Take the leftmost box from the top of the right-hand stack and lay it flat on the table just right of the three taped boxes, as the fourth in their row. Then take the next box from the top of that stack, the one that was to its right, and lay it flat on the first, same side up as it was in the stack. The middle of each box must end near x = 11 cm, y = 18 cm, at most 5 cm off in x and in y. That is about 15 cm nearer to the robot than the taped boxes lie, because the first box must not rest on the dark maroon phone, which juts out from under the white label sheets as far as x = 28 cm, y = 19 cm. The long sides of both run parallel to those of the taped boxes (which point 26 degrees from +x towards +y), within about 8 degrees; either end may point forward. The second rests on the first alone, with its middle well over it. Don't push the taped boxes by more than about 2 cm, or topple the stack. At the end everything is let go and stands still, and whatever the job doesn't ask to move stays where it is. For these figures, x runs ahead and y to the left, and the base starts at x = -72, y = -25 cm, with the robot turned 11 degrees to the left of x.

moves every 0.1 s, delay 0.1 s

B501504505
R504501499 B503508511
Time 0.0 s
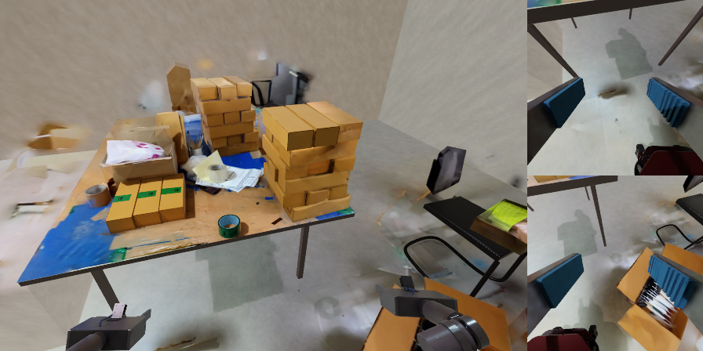C532 R595675368501568573600502497075e599634249 L403688355497567574600501503074e402637234 E500532

R504501499 B504512516
R502500500 B506514518
R502500500 B506515519
R503501500 B506515519
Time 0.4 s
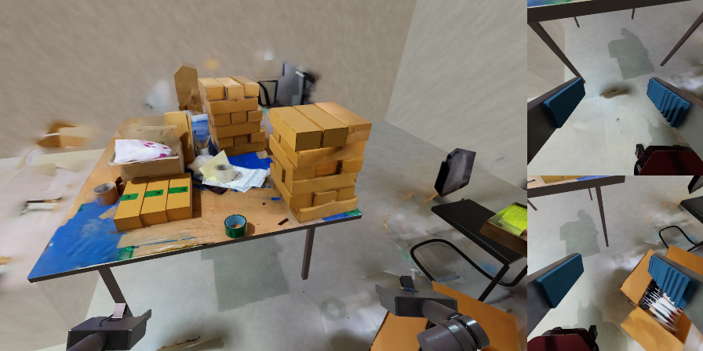C531 R594671367502568573600502495075e597630248 L402684356499567574600501501074e399633235 E500532

B506515519
B506515519
B506515519
B506515519
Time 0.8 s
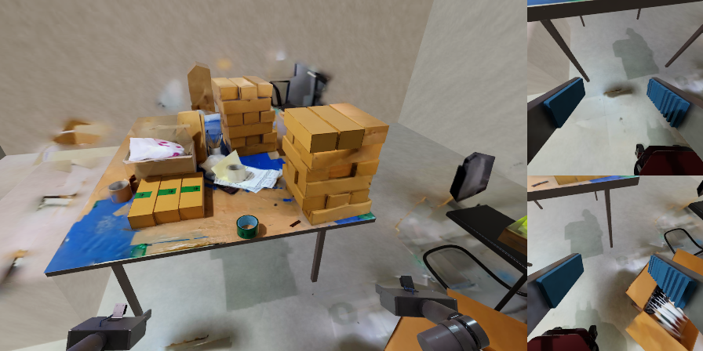C532 R595673364503568573600502495075e597632245 L403686355499567574600501501074e399635234 E500532

B506515519
B506515519
B506515519
B506515519
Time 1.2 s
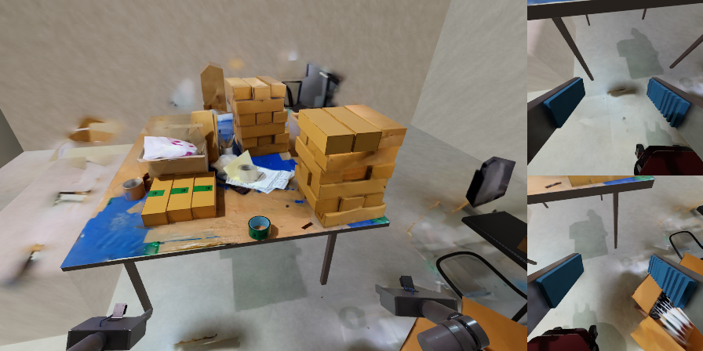C532 R596674366502568573600502496075e599633247 L403686355498567574600501501074e401636234 E500532

B506515519
B506514519
B506514519
B506514519
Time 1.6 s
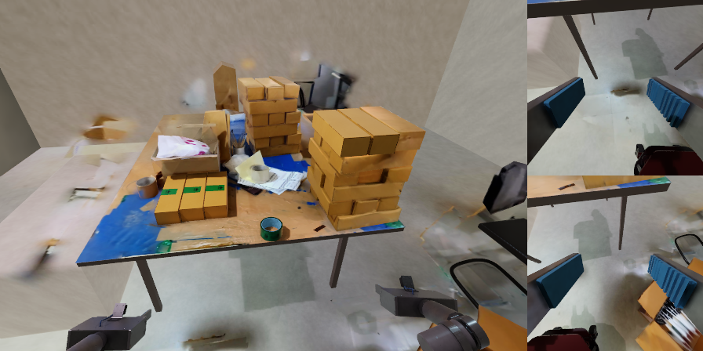C533 R599676366500568573600502498075e604635247 L407688351497567574600501504074e407638230 E500532

B506515519
B506515519
B506515519
B507515520
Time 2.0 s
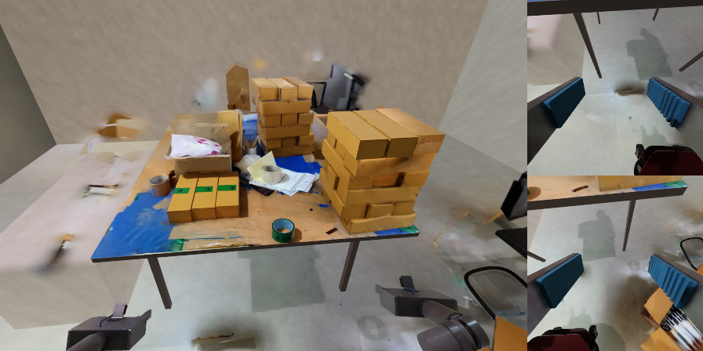C532 R598673366502568573600502496075e601632247 L405685355498567574600501502074e403635234 E500532

B507515520
B507515520
B506515519
B506515519
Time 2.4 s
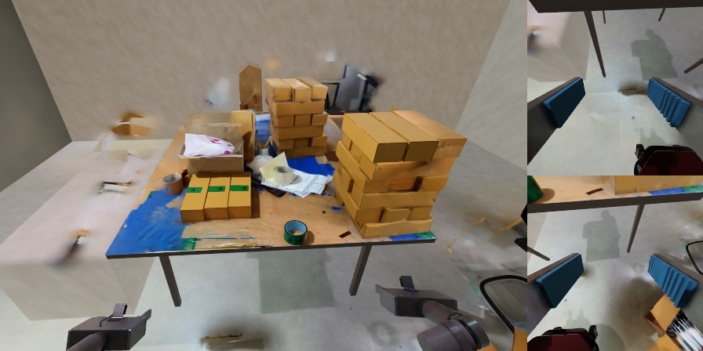C532 R593673366503568573600502495075e595632246 L401686356499567574600501501074e397635235 E500532

B506515519
B506515519
B506515519
B506514519
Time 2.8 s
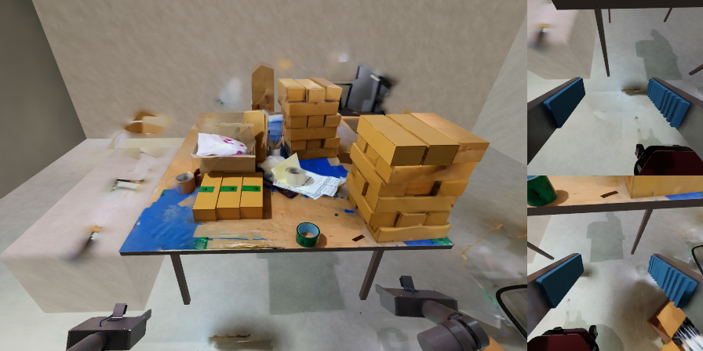C532 R595674371502568573600502496075e598633252 L402686359498567574600501502074e401636238 E500532

B506514519
B506514519
B506515519
B506515519
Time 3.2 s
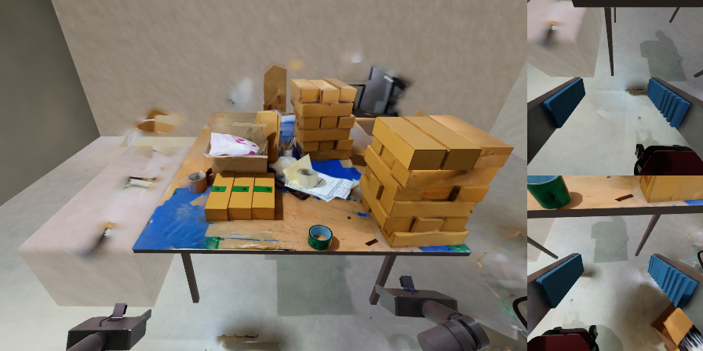C532 R597673367501568573600502497075e601632248 L405686354497567574600501503074e404635233 E500532

B507515519
B507515519
B507515519
B506515519
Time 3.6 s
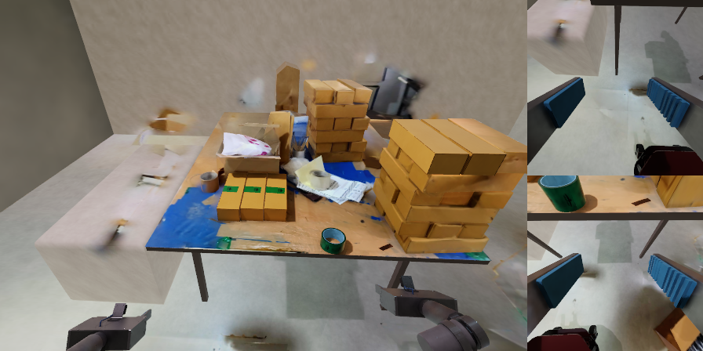C531 R591670367503568573600502495075e593629248 L398682358499567574600501501074e395632237 E500532

B506515520
B506514519
B506514520
B506514519
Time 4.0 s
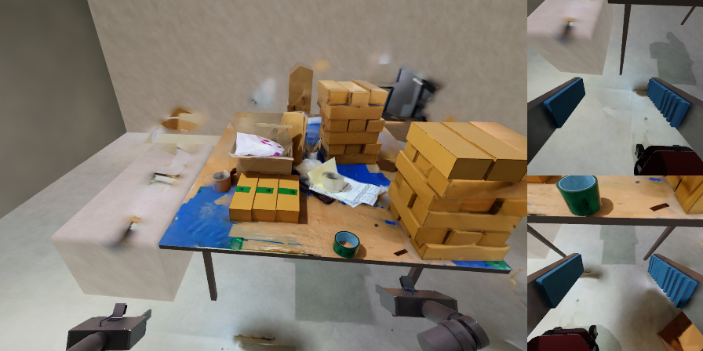C531 R595672366501568573600502497075e599631247 L402684353498567574600501502074e401634232 E500532

B506515519
B506515519
B506515519
B506515519
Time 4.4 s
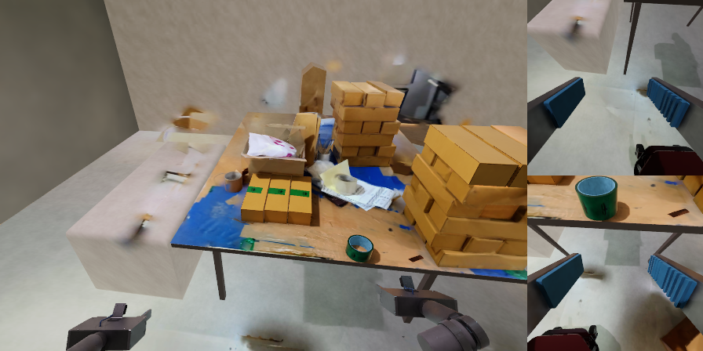C532 R598675368501568573600502497075e603634249 L406688354497567574600501503074e405637233 E500532

B506515519
B506515519
B505515519
B505515519
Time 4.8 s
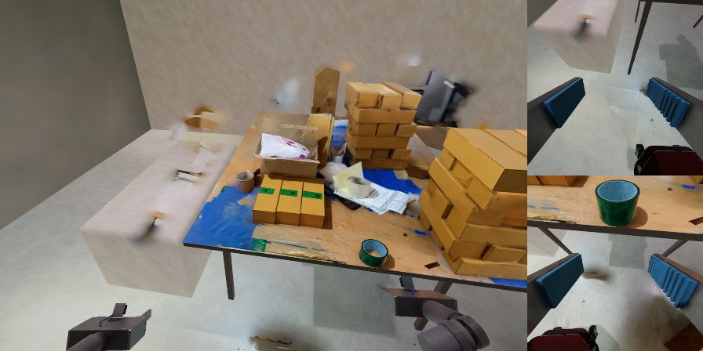C532 R596674366502568573600502495075e599633247 L404686355498567574600501501074e401636234 E500532

B505515520
B505515520
B505515519
B505515519
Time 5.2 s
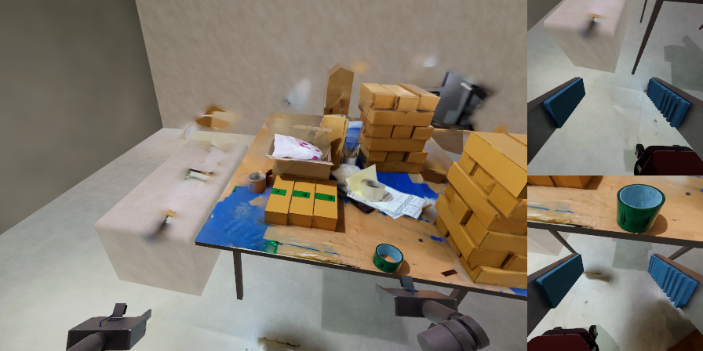C531 R597673367503568573600502494075e598632248 L404686358499567574600501500074e400635237 E500532

B506515519
B506515519
B506515519
B505515519
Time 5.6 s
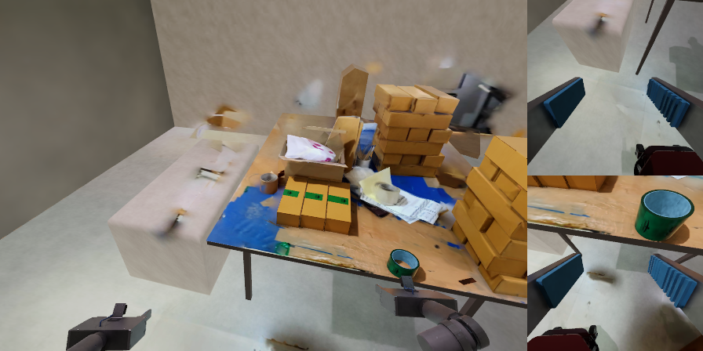C533 R596678362502568573600502496075e599637242 L403690350498567574600501502074e401639229 E500532

B505515519
B505515519
B505515519
B505515519
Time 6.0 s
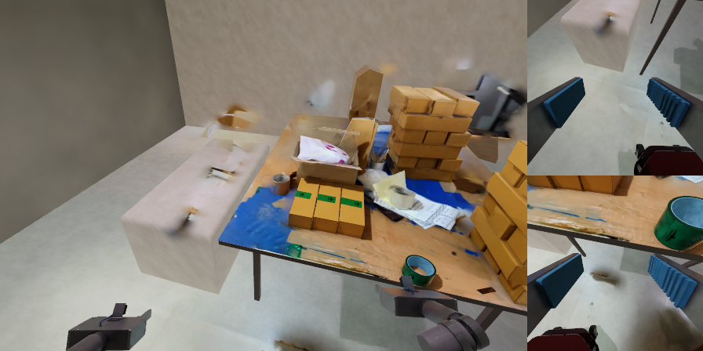C531 R596672368502568573600502496075e599631248 L404685356498567574600501502074e401634235 E500532

B505515519
B506515519
B506515519
B506515520
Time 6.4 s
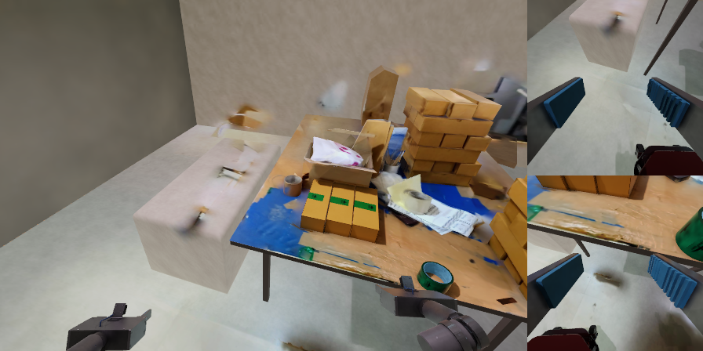C532 R596674367502568573600502496075e600633248 L404686355498567574600501502074e402635234 E500532

B505515520
B505515519
B505515519
B505515519
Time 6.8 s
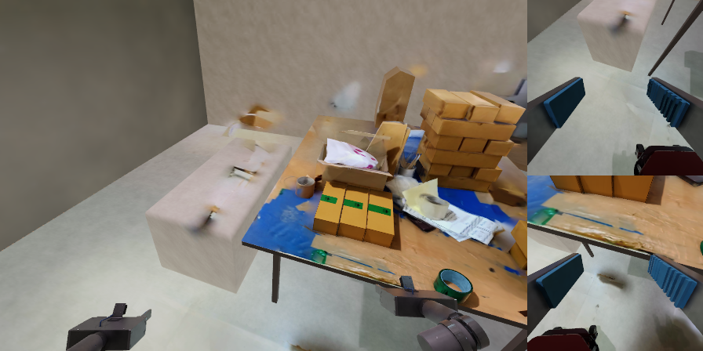C532 R596673367502568573600502496075e599632247 L403685355498567574600501502074e402635233 E500532

B506515519
B504511514
B503507508
hold
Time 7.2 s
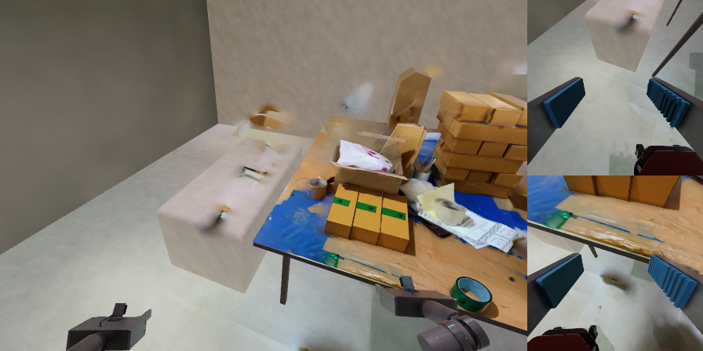C532 R599675360503568573600502494075e599634241 L406687353500567574600501500074e401637232 E500532

hold
hold
E226518
E226518
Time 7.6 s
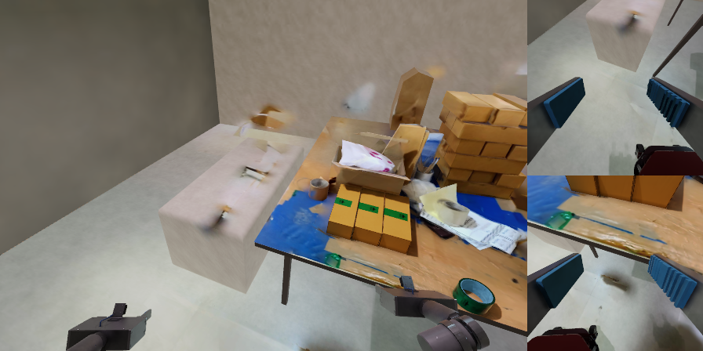C532 R599675360503568573600502494075e599634241 L406687353500567574600501500074e401637232 E494532

E272507
E342501
E414500
E478500
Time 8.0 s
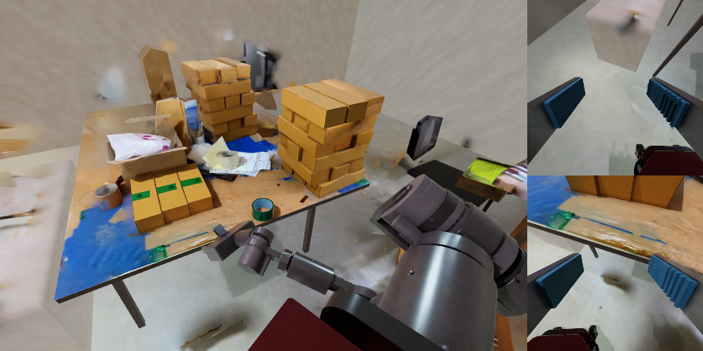C535 R457667393445568548567502574075e550626319 L342680238442567546563501578074e433629159 E449535

hold
hold
R509492504498502504500
R518485509497505508500
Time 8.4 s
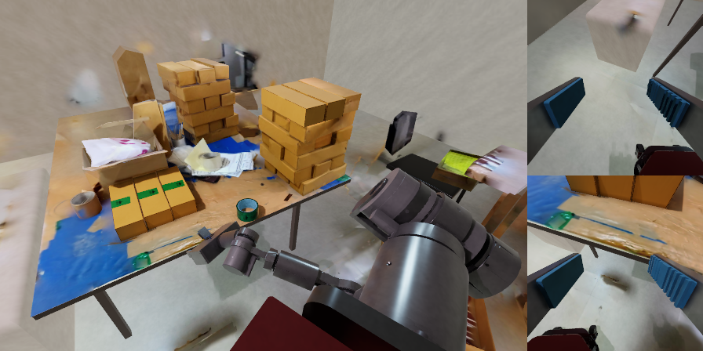C535 R445667389441568544562502579075e543626322 L342680226439567542557501582074e439629154 E445535

R527480515496507512500
R533474518495508515500e547495512
R536473518494509515500e550492513
R537474519495508514500
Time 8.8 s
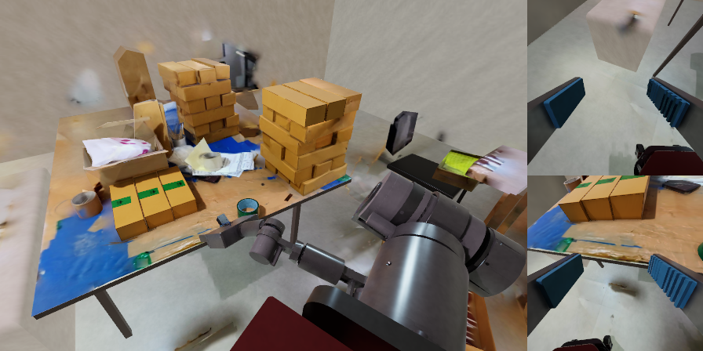C535 R457656397434558547568521570075e559625324 L342680226439567542557501582074e439629154 E445535

R536474519494508515500
R535474517494508516500
R535473519494509515500
R535473520494509515500
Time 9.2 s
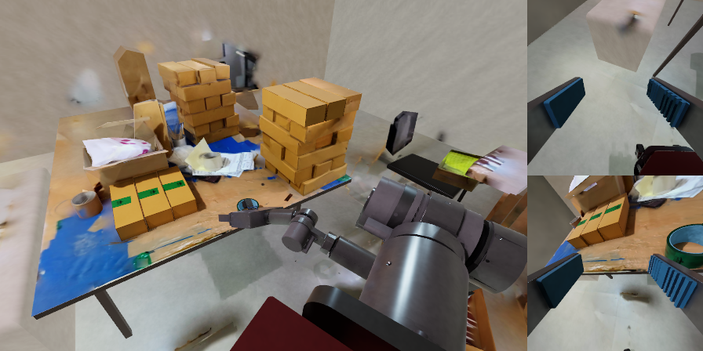C535 R472645404427546551569544558075e574623323 L342680226439567542557501582074e439629154 E445535

R535473519494509515500
R535473519494509515500
R535473520495509516500
R534473520495508516500
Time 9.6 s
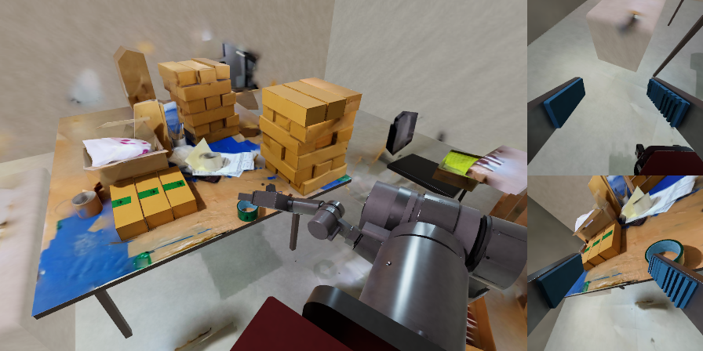C535 R487632413425533558563564544075e584619320 L342680226439567542557501582074e439629154 E445535

R535472521494509515500
R534472521494509515500
R534472521495508515500
R534473521494508515500
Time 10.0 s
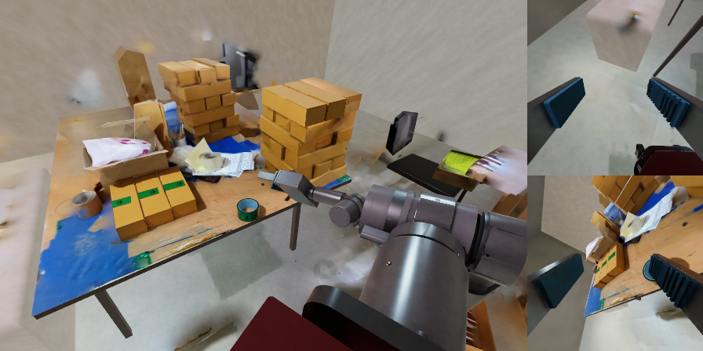C535 R502620422427521565550581530075e591616318 L342680226439567542557501582074e439629154 E445535

R533473522494509516500
R533472522494509516500
R533472522494509515500
R533472523495509515500
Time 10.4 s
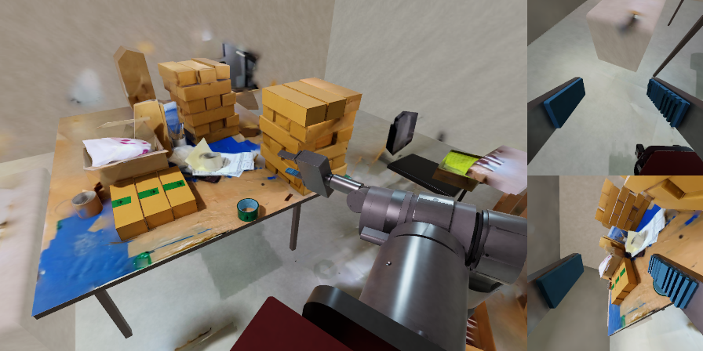C535 R517607432433510573532593517075e595613319 L342680226439567542557501582074e439629154 E445535

R533472523495509515500
R533472523495508515500
R532472523495508516500
R533472523494509516500
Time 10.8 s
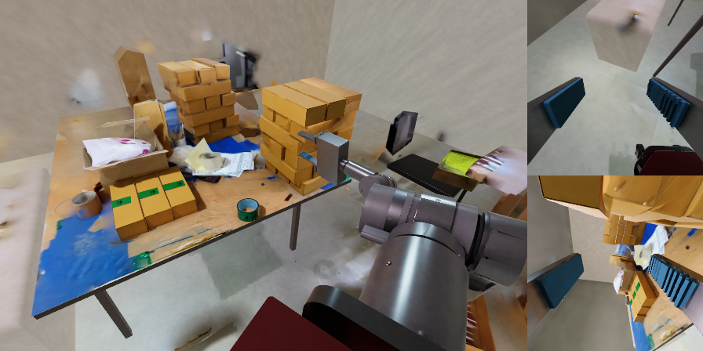C535 R531595442441502581511599506075e594613321 L342680226439567542557501582074e439629154 E445535

R532473522497505509500
R532472522
R525477518
R518483513
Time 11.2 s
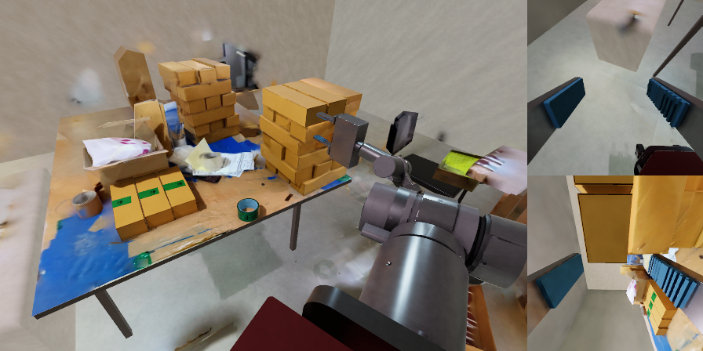C535 R544584451447498585499600501075e595610328 L342680226439567542557501582074e439629154 E445535

R509492506
R502499501
hold
hold
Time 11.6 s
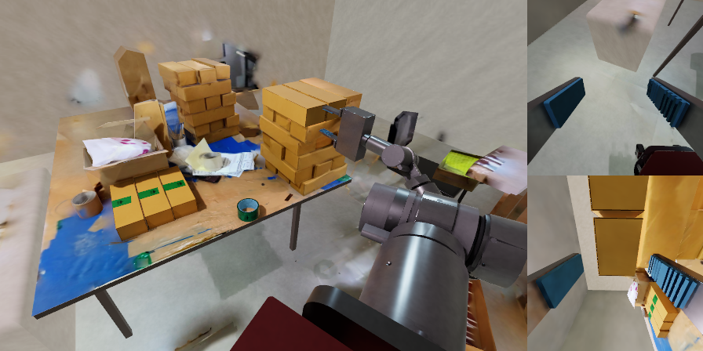C535 R549580454447498585499600502075e598606332 L342680226439567542557501582074e439629154 E445535

R496501507499501500500e497500507
R489502521e492497519
R489501524e491496521
R495500511e496498510
R499499502
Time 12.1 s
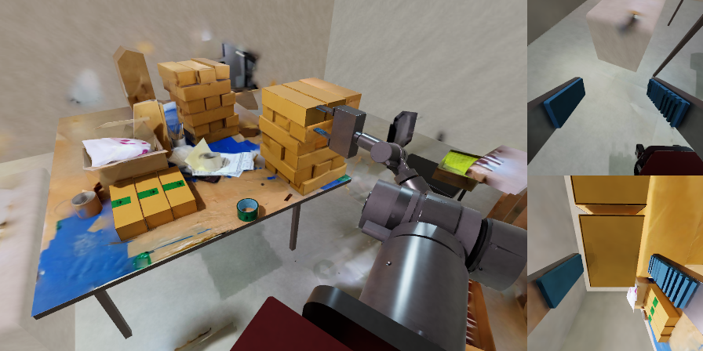C535 R545582461447500585500600500075e596605337 L342680226439567541557501582074e439629154 E445535

hold
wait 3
R500499500
R499498501
R499498502
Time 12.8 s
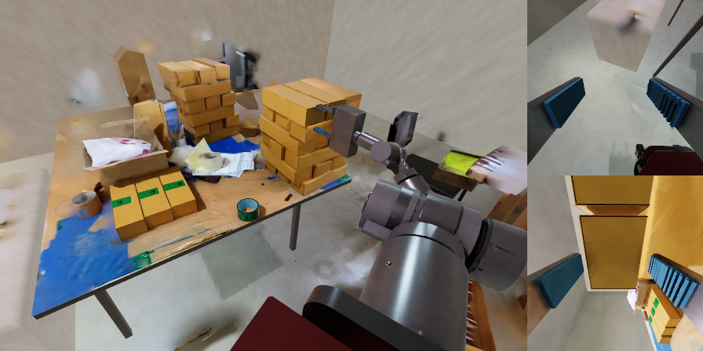C535 R545581461447499585500600500075e596605337 L342680226439567542557501582074e439629154 E445535

R499498502
R498499503
R498500503
R499500502
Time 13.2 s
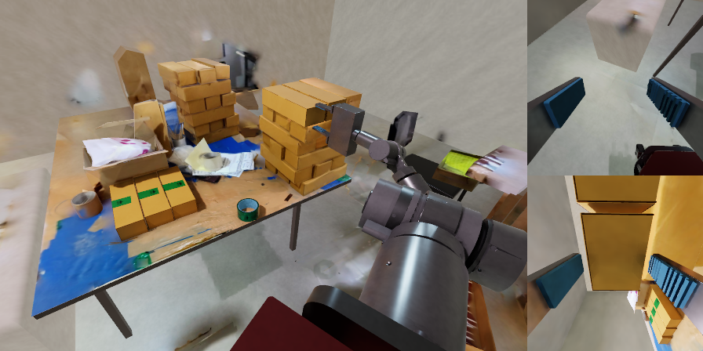C535 R544580462447499585500600501075e596605338 L342680226439567542557501582074e439629154 E445535

R499500502
R498499502
R498499503
R498500503
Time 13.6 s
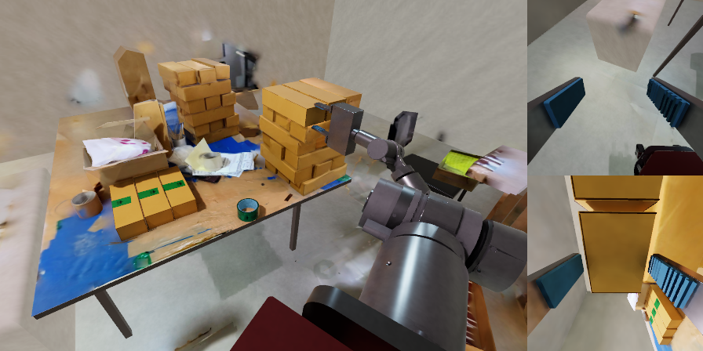C535 R544580463447499585500600500075e595605339 L342680226439567542557501582074e439629154 E445535

R499500502
R499500503
R498500503
R498499502
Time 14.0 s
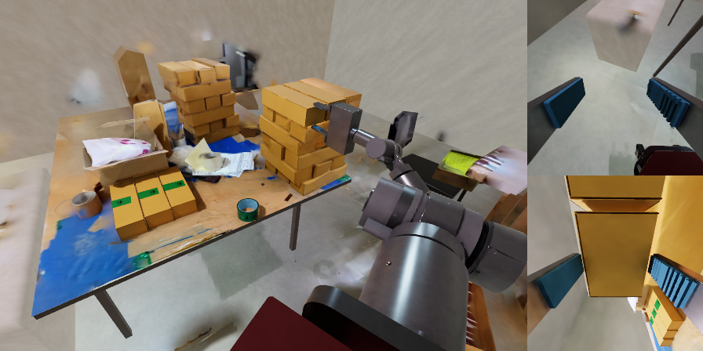C535 R543581464447499585500600500075e595604340 L342680226439567542557501582074e439629154 E445535

hold
hold
hold
hold
R500500500500500500460
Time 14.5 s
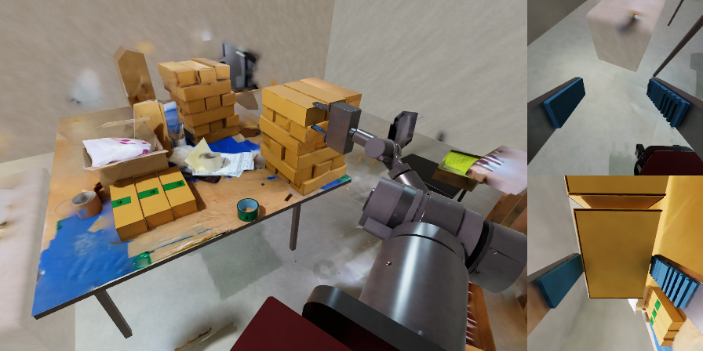C535 R543580465447499585500600500075e594604341 L342680226439567542557501582074e439629154 E445535

R500500500500500500460
R500500500500500501460
R500500500500500500460
R500500500500500500460
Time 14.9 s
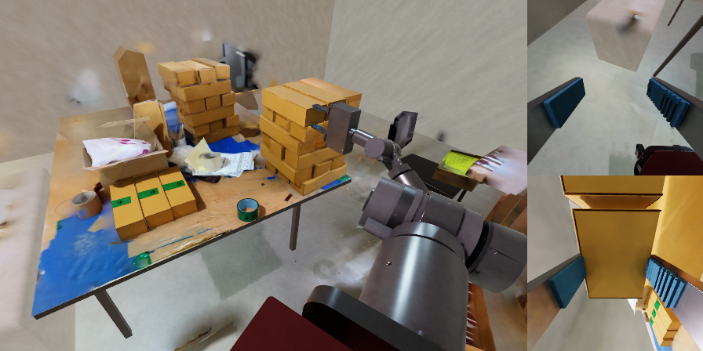C535 R543581465447500585500600500062e594604341 L342680226439567542557501582074e439629154 E445535

R500484497
R499469493
R494465490
R490467487
